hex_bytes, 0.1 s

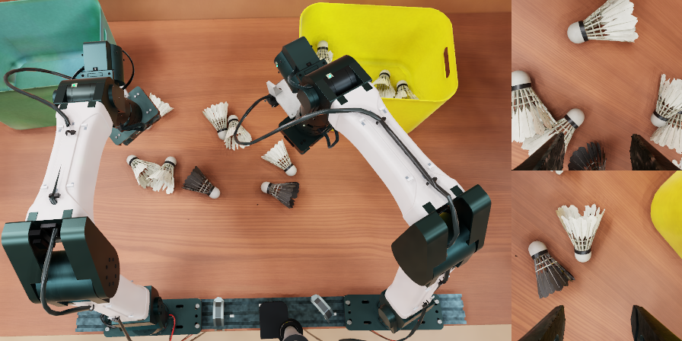R 84 725 315, -7 99 12, 75 -3 66, 40. L -239 750 356, 6 96 29, 79 -23 57, 40. Camera 908, -1 95 32, 100 1 0

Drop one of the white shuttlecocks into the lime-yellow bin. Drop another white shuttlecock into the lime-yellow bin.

7F97EF8DF81679180290A8436D386088476772E8F6
